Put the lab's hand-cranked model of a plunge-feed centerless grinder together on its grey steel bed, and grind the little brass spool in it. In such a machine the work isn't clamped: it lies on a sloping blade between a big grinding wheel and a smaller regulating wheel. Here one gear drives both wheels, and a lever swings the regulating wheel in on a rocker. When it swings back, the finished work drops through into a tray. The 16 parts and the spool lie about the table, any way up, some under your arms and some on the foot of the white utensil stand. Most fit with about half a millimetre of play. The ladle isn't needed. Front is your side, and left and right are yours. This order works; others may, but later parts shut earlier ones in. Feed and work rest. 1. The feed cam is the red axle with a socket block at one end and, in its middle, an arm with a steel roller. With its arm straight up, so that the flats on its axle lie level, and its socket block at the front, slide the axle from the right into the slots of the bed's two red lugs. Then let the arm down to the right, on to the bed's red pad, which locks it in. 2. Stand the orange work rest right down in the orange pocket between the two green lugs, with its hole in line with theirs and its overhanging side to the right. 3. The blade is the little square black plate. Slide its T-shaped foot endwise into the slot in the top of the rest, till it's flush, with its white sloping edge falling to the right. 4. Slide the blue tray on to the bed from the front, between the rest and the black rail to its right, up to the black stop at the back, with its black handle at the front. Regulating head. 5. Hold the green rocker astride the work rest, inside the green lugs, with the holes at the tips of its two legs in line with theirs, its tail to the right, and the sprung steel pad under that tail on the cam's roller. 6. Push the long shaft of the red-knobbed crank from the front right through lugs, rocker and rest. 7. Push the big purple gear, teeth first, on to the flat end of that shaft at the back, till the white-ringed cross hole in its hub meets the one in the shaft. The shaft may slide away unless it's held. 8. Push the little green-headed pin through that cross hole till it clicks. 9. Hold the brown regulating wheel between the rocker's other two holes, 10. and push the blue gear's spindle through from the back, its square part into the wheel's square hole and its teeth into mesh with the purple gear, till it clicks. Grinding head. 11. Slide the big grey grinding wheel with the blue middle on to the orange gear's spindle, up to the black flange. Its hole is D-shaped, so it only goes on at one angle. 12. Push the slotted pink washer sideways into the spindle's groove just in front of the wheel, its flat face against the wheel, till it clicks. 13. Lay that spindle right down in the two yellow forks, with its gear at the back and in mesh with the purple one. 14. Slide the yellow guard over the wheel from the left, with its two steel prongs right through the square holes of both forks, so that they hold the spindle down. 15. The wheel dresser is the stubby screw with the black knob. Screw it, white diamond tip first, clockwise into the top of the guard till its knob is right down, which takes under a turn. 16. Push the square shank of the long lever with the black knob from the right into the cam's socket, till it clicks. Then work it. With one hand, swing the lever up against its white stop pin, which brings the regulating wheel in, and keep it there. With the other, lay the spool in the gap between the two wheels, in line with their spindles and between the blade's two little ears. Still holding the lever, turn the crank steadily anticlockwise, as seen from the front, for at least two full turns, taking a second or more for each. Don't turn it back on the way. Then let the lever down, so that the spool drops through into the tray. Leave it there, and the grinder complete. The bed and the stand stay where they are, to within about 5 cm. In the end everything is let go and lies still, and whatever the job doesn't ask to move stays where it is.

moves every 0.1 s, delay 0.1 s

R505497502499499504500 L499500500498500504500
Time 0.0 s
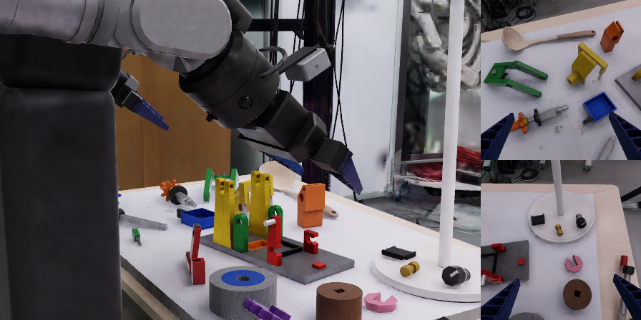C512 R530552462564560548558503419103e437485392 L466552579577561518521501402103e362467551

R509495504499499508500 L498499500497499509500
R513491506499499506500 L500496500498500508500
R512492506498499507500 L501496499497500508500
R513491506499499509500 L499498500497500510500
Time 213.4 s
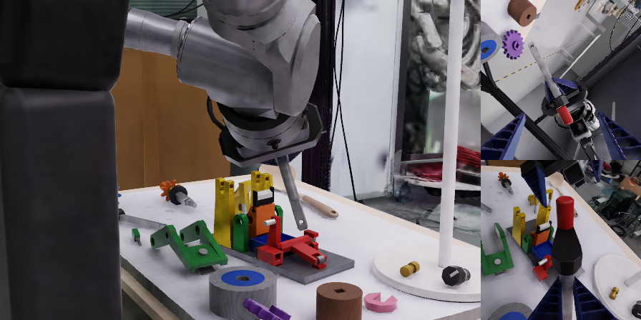C512 R515548478512540591595468502014e497468369 L514538501525530408570428495080e438498572

R497500513504497493490
R498500515505497492490
R499500516506497492490
R499500513505498493490
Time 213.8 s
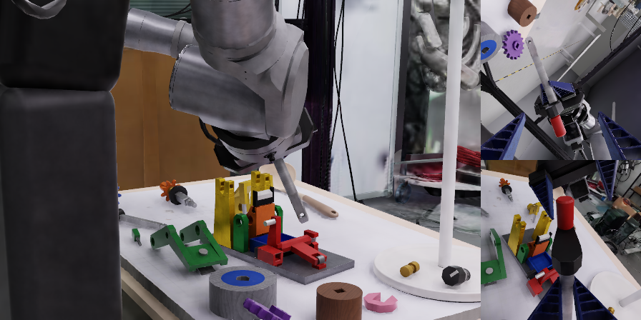C512 R513548484512532594590457503014e496474372 L514538501525530408570428495080e438498572

R504501512505498492490
R508501511505498491490
R509501510504498492490
R508502509504498493490
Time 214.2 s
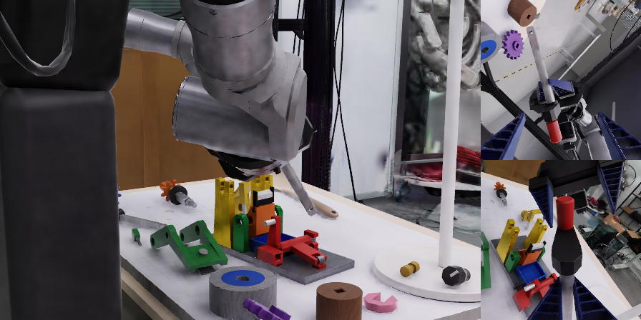C512 R515548488512524596585447503014e496480375 L514538501525530408570428495080e438498572

R505501506503499495490
R506501503502499496490
R508500502503499496490
R509501503503499495490
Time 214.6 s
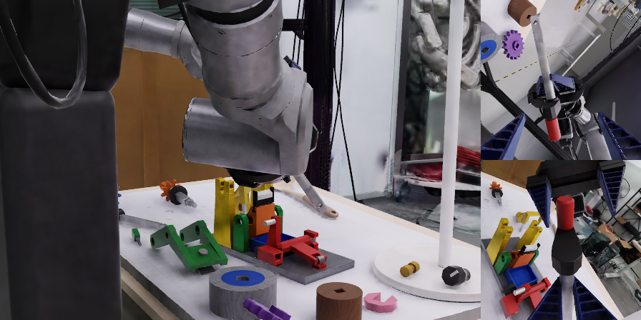C512 R517549490512520597581442502014e497483377 L514538501525530408570428495080e438498572

R507501502503499496490
R507500502502500496490
R507501502502500496490
R506500502502500497490
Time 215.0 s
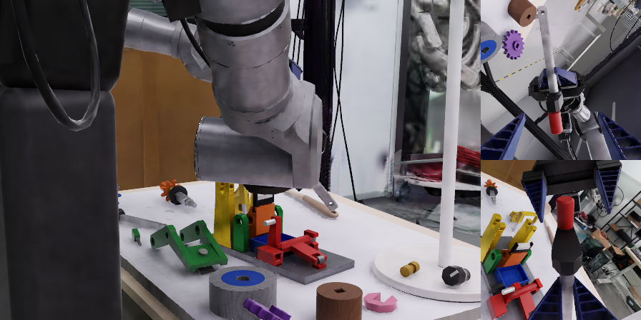C512 R520549490512516598578437500014e498485379 L514538501525530408570428495080e438498572

R506500501502499497490
R504500502502499498490
R505500502501500498490
R505500502502500497490
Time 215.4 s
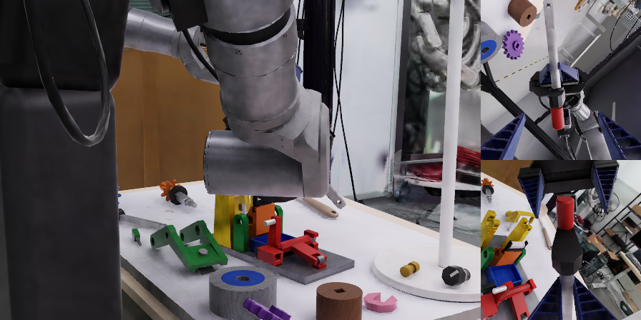C512 R522550491512513598575434500014e499487381 L514538501525530408570428495080e438498572

R506499501502500497490
R506500501502500497490
R505500501502500497490
R505500502502500497490
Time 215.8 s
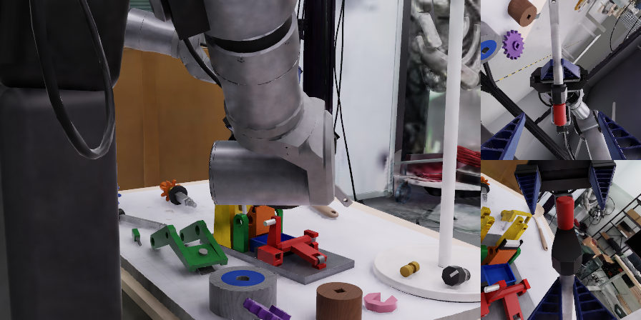C512 R524550491513510599572431498014e499488382 L514538501525530408570428495080e438498572

R505500502501499497490
R505500501501499497490
R503499501
hold
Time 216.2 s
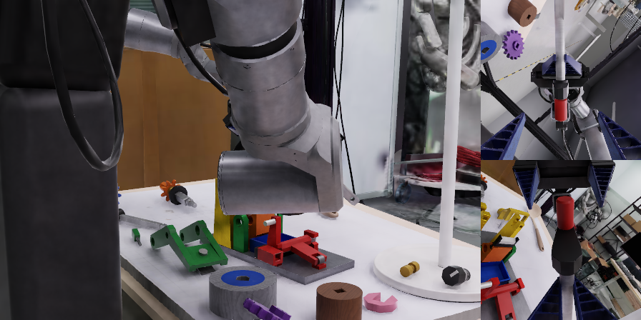C512 R525550491512508599570428497014e500489383 L514538501525530408570428495080e438498572

hold
hold
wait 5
L500500500500500500462
L500500500500500500462
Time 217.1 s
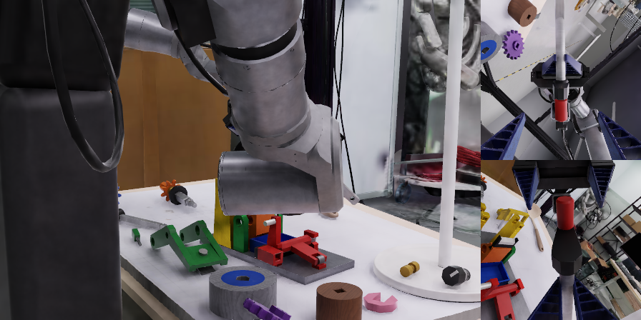C512 R525550491512508599570428497014e500489383 L514538501525530408570428495068e438498572

L500500500500500500474
L500500500500500500493
hold
hold
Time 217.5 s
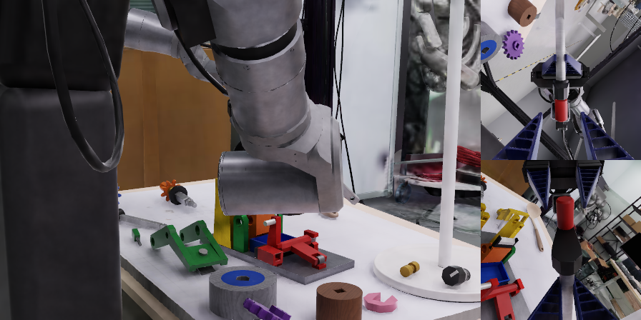C512 R525550492512508599570428497014e500489384 L514538501525530408570428495042e438498572

hold
L501501495
L502503489
L503503486
L503503486
L503504487499499499500
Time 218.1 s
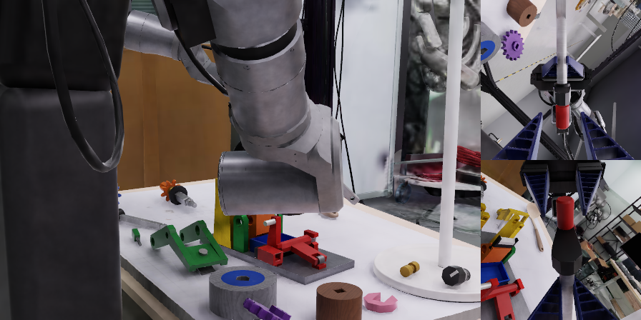C512 R525550492512508599570428497014e500489384 L515539498524531408570429495042e439499571

L503504487
L501503492
L502503493
L503503492
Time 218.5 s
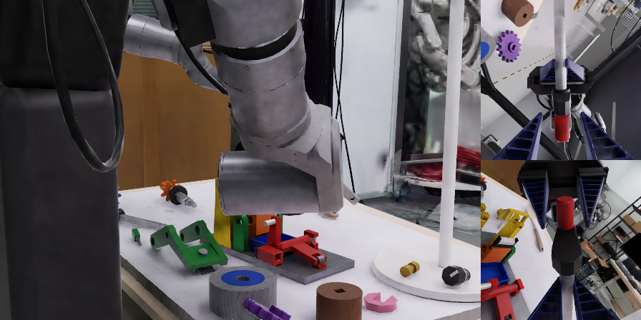C512 R525550492512508599570428497014e500489384 L516540494525530408569428495042e439500568

L502503490
L503502492
L503502492
L502502495
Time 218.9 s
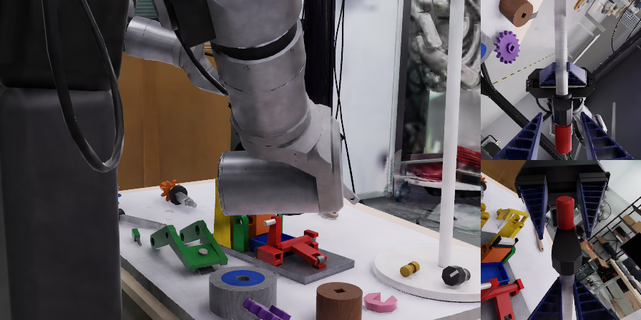C512 R525550492512508599570428497014e500489384 L517541491525530408569428496042e440501567

L501502495
L502502495
L502501494
L502501495
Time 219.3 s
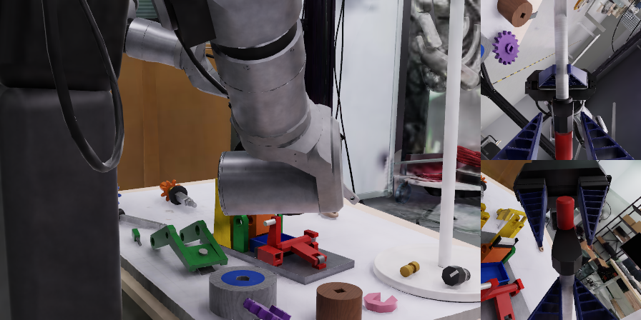C512 R525550492512508599570428497014e500489384 L517542489525530408569428496042e441502566

L502502495
L502502495
L502501495
L502501494
